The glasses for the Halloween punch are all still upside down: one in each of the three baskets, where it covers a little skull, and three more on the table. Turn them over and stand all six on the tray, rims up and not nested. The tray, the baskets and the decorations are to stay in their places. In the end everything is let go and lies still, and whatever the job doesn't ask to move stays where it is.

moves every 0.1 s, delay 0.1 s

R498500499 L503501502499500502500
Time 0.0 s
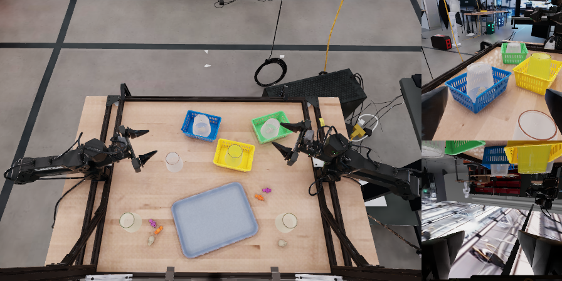C566 R563711349411502545455500411080 L449718345590511542542503409080

R497499499500499500500 L506502504498500504500
R495499499500498501500 L509502506497500506500
R494500498500497500500 L511503507496500508500
R492501497500497500494 L511503508495499509500
R492501497500497500494 L512503508495499508500
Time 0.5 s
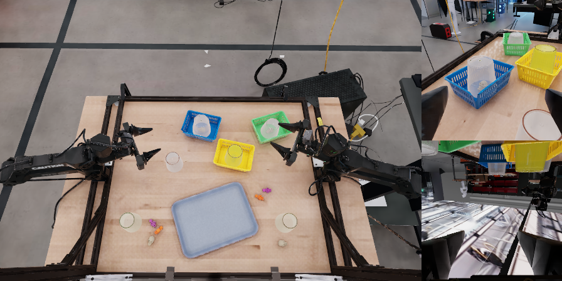C566 R561711348410501543457500410079 L452719347588522542543503410080

R491499497500497501493 L512502508495500508500
R491500497500497500500 L512503508495500509500
R491499497500496501494 L512503508495500509500
R491500496500496501500 L511505508496500509500
R492499496500497501495 L511504509496499509500
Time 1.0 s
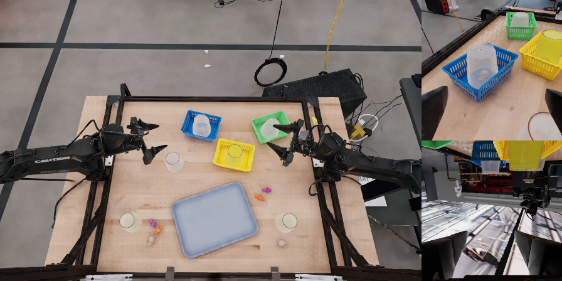C566 R557710347407500538462500407070 L458720351583538541543502410080

R492500497500497500500 L512504508495499509500
R492499498500497500495 L512504508495499509500
R491499497500497500500 L511504508495500509500
R491500496500496501494 L511504508495500509500
R491499497500497501500 L511504508495500509500
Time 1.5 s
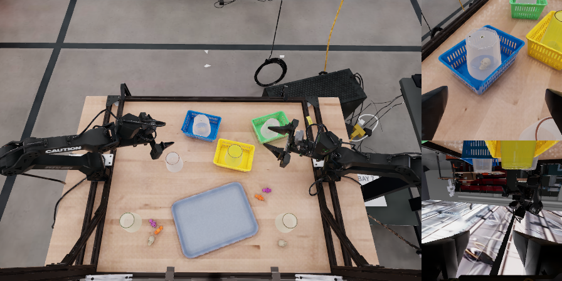C566 R552710345406499533467501406063 L463723355575555537543502410080

R491500497500497500495 L511504508496499510500
R491500497500497500500 L511504508495500510500
R492499498501497501495 L511504508495500509500
R492500497500496500500 L511505509495499509500
R491499496500496500495 L511505508496499509500
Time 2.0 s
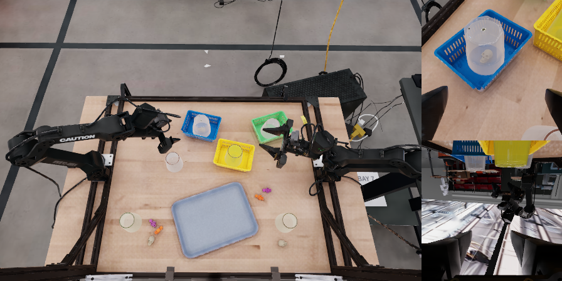C566 R548710344404498528472501404056 L469725359565569532543501410080

R491500497500497500500 L511504508496499509500
R491500497500497501494 L511503508495500509500
R491500497500497501500 L511504508495500510500
R491500496500496500495 L510504509495499509500
R491499496500496500500 L511504508496499509500
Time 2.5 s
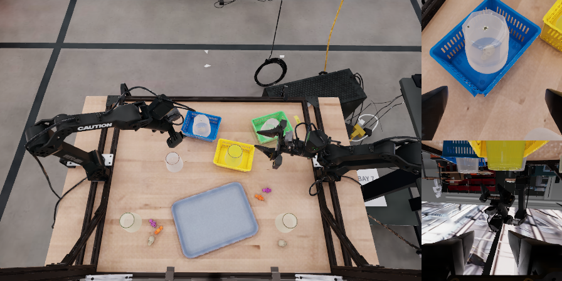C566 R543711343403499522478501403049 L475727363552581526544501410080

R491500496500496500495 L510505508495499509500
R491500497500497500500 L511504508495500509500
R491500497500497500494 L511503508495500509500
R491500497500497500500 L511503508496500509500
R495499498 L506502505498500505500
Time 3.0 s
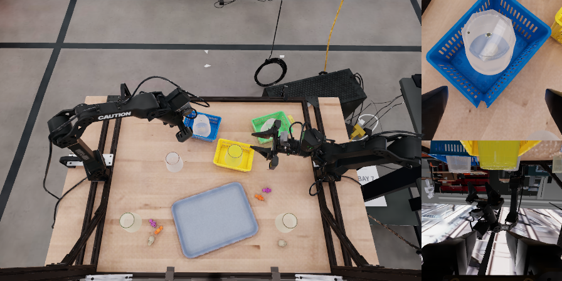C566 R539711341401500517483501401042 L480728367539590520544501410080

R495500498500498500500 L506503505497499505500
R494501498500497500500 L507503506496499507500
R494500498 L506502505497499506500
R495500498500498500494 L506502504498500505500
R495500498500498500494 L506503505497499505500
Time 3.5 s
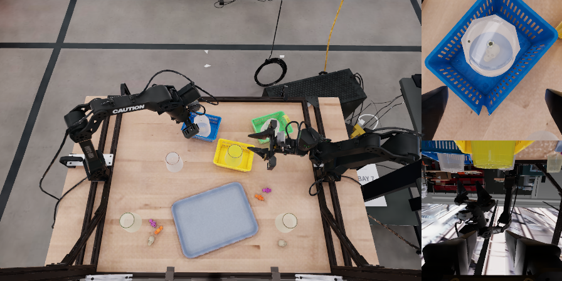C566 R536711340401499512488501401040 L484729369529594515544501410080

R495499498 L507502505497500505500
R496501499 L504502503498500504500
R496500499500499500500 L503501503498500503500
R496500500500498500500 L504502503498500504500
R496500498 L505501504498499504500
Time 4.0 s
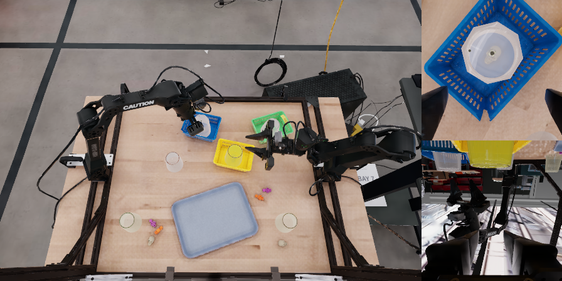C566 R534711340401499510490501401036 L486730371523597512545501411080

R496500498 L504501503498500504500
R497500499 L503501503499500503500
R498500500500499500494 L503501503499500503500
R498500499500498500494 L503501503499499503500
R498500499 L504501503498499503500
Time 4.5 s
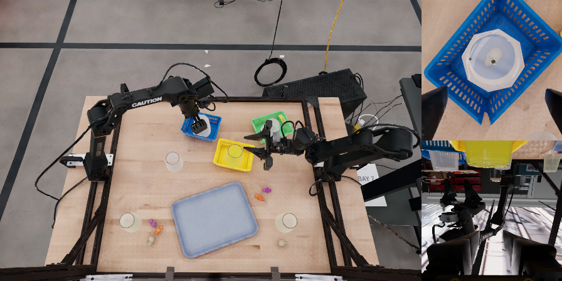C566 R533711339400499509491501400032 L488730372517598509545500411080

R498499498 L504502503498499503500
R497500499 L504501503498500503500
R497500500 L503502503499500503500
R497500499500499500500 L503501503499500503500
R497500499 L503502503499500503500
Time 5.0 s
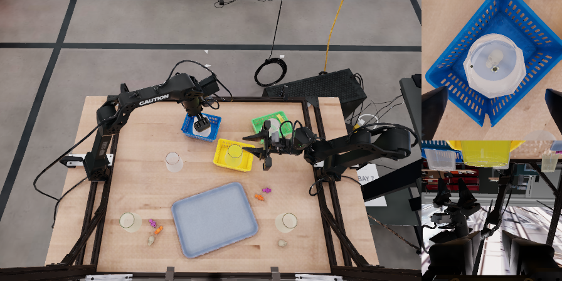C566 R531711339400499507493501400030 L490730374512599507545501411080

R498501499500498500500 L504501503498500503500
L503501502
hold
hold
hold
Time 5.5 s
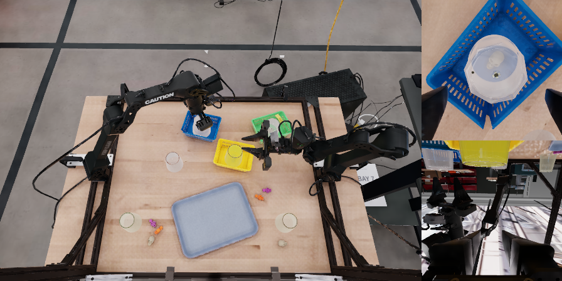C566 R531711338400498505495501400030 L491731375508600505545501411080

hold
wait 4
R499500500500501500500 L502503501
R499501500 L505505502
R498502501500504500500 L506509502
R498504501499506501500 L505510502
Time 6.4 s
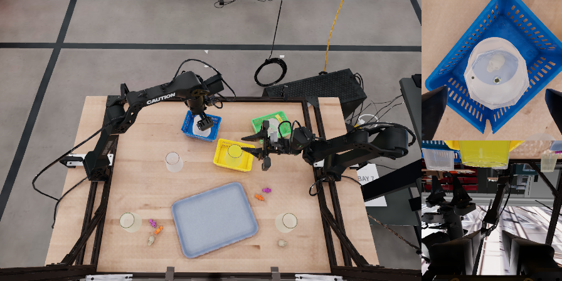C566 R530711338400498506494501400030 L492732376508600505545501411080

R497506501499507501500 L503513502
R496506502500508501500 L501513501
R495506502500508500500 L500513500
R495505502500508500500 L501513499
R494505502500507501500 L500512499
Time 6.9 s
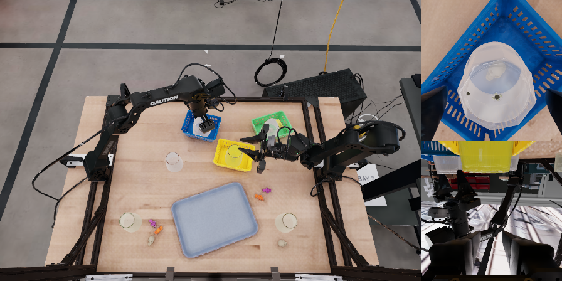C566 R528714339402498519481500402030 L493739376508600505545500411080

R493505502500506501500 L500511501
R493505503500506500500 L500507501500500500460
R493504502500506500500 L500502500500500500460
R494503502500505501500 L499501499500500500460
R494503503500505501500 L500500500500500500460
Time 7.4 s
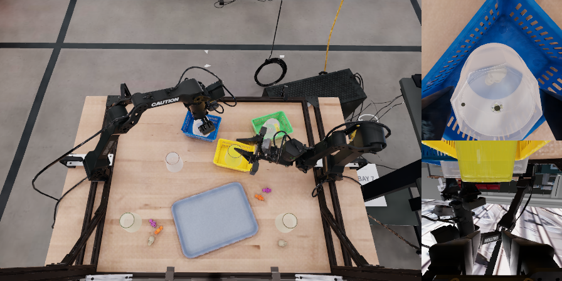C566 R525716340404497529471500404030 L494742376509600505545500411068

R495502503500504500500 L499500500500500500460
R496502501
R498501499 L499496500500500499490
L498492500500501498490
L498488500500502496490
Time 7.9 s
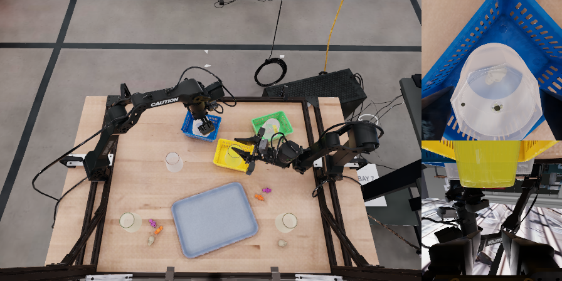C566 R523717341406497533467500406030 L493741376509599505545500411068

L498486500500502496490
L498485500500501496490
L498485500500501496490
L497485500500502496490
L497486500500502496490
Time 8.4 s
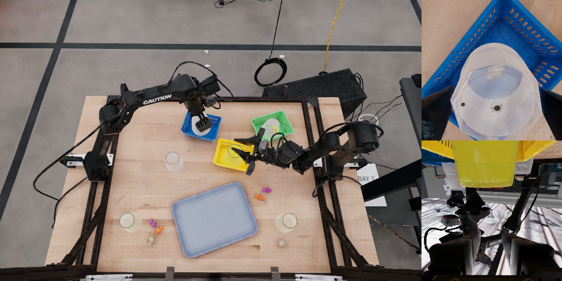C566 R523717341406497533467500405030 L492735376516599505542497409068

L498485500501502496490
L498485500501502496490
L498486498500503494490
L499486495500504492490
L502488492500505489490
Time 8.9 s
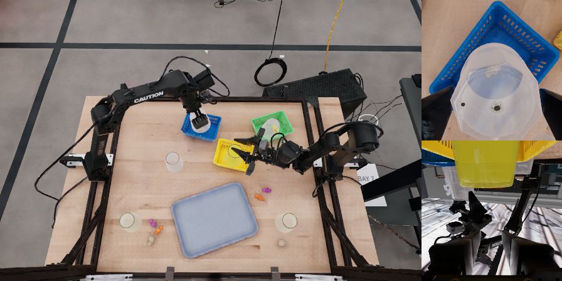C566 R523717341406497533467500406030 L491728376524597504538494408068

L503489491501506486490
L504492489501507484490
L504493488501507484490
L505496487501507484490
L504496486501508483490
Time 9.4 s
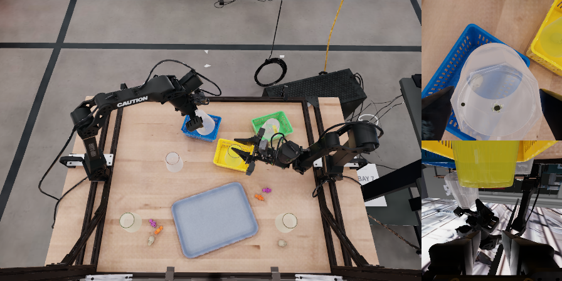C566 R523717341406497533467500406030 L493724370547588501526487404068

L505496486501508483490
L505496486501508483490
L505496486501508484490
L504496486500508484490
L504496485500508483490
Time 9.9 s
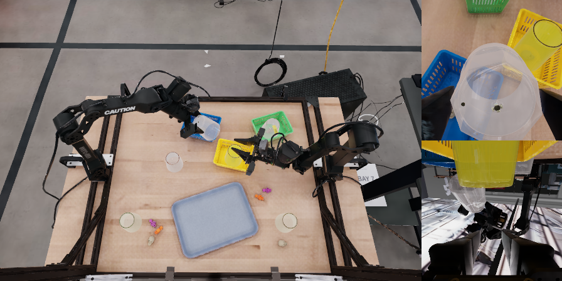C566 R523717341406497533467500405030 L495723363570571494509483402068

L504496485501508483490
L505496485501507483490
L505495486501507483490
L504494485501508483490
L504495486501508484490
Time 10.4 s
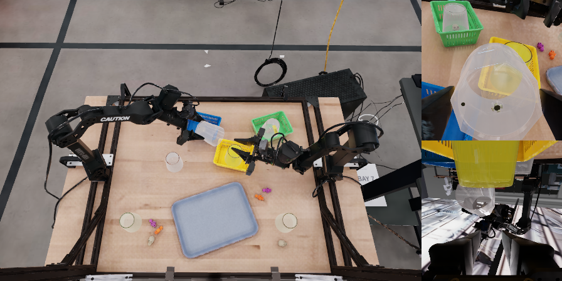C566 R523717341406497533467500406030 L498721356586548485491484402068

L502497491500505490490
L501498492500504491490
L502498491500505489490
L502498491500505490490
L502497491500505491490
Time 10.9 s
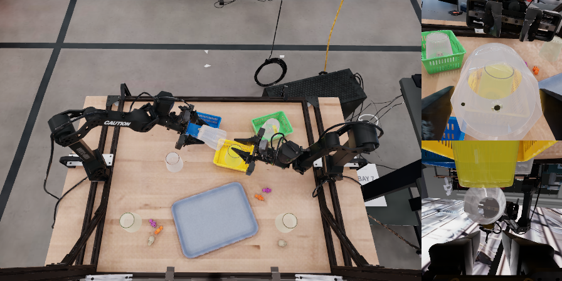C566 R523717341406497533467500406030 L499719352593530477479488403068

L502498491500504491490
L502498492501504490490
L501498494500503492490
L501498494500503493490
L501498494500503494490
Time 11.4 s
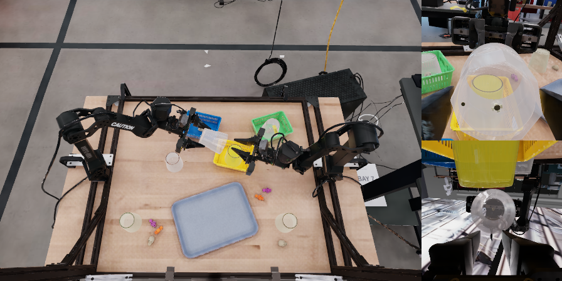C566 R523717341406497533467500406030 L500718348594516471472492404068

L501498494501503494490
L501499493500503494490
L501499495500503494490
L500498496500502496490
L500499496500502496490
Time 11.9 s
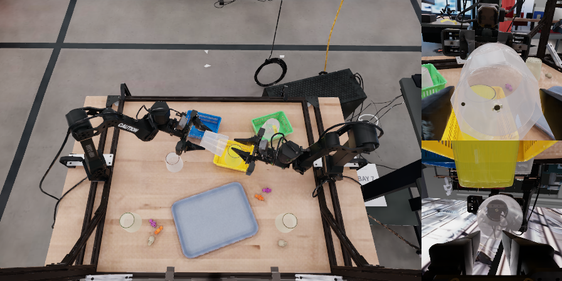C566 R523717341406497533467500406030 L501718345594506466466495406068

L500499495500502495490
L501499495500503494490
L501499495500503494490
L501499495500503495490
L500498497501502496490
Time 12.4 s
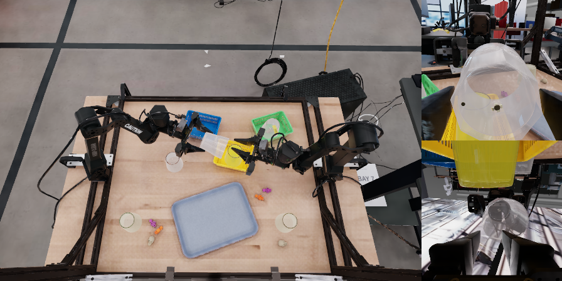C566 R523717341406497533467500406030 L501718343593498462462498407068

L501498497501501496490
L501498496500502495490
L501498496500502496490
L500499497
hold
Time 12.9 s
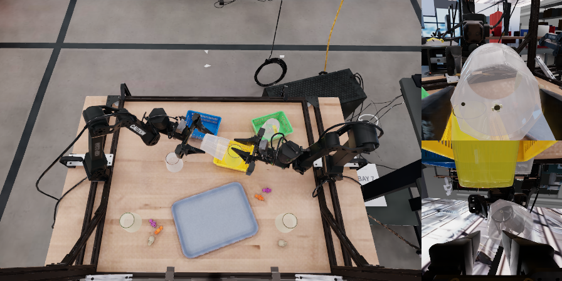C566 R523717341406497533467500406030 L502717341591492460460501408068

hold
hold
R497501503500501501500
R493501505
R490500506
R489500506
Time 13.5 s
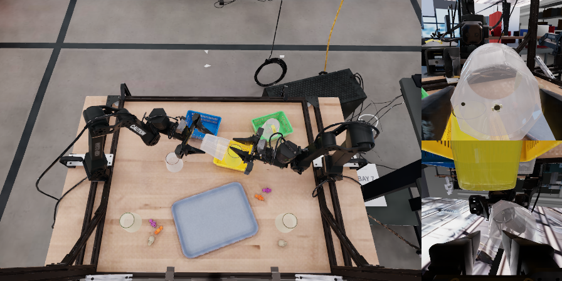C566 R522717342406496534466500406030 L502717341591492460460501409068

R488500506500500500495
R488499505500500500495
R489499505
R490499504
R494498502500500500474
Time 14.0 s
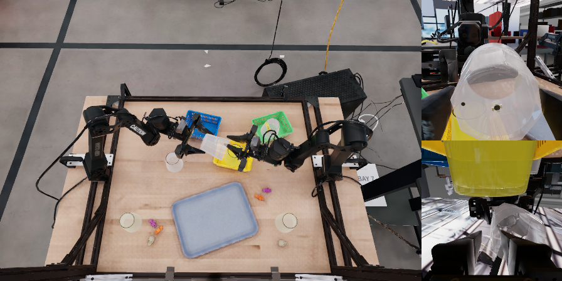C566 R516717345406496534466500406026 L502717341591492460460501409068

R498500500500500500474
R499500500500500500486
hold
hold
hold
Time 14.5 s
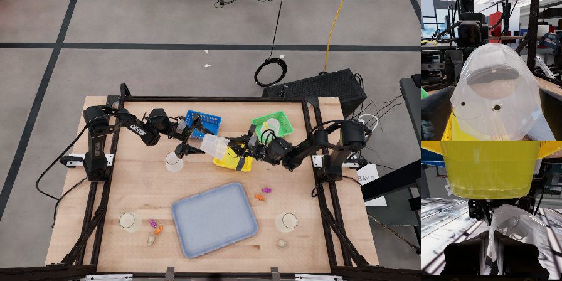C566 R515718345406497534466500406005 L502717341591492460460502408068

L500500501500500500514
L500501500500500500513
L500500500500500500511
hold
hold
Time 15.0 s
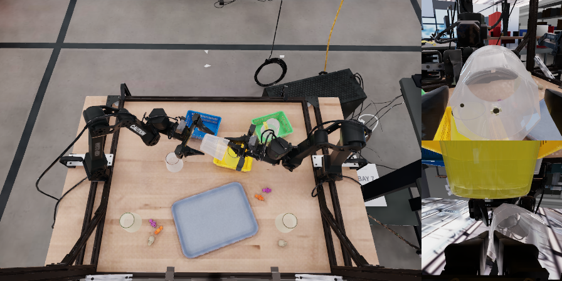C566 R515717345406497534466500406005 L502717341591492459459502409079

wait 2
R505500498 L497500502
R509500496 L493500503
R512502494 L490500505
R512501495500499499497 L489500505
R509502492499498494496 L490502503500499503500
